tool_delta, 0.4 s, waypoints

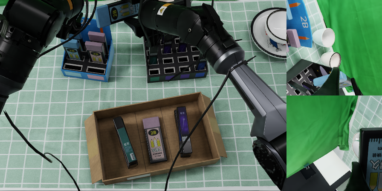R -38 598 473, -62 53 58, 10 79 -61, 45. L -132 499 436, 12 64 76, 28 -76 59, 78. Camera 851, -1 92 39, 100 1 0

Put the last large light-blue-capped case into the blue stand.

R485468513514495517455 L499503504500502494501
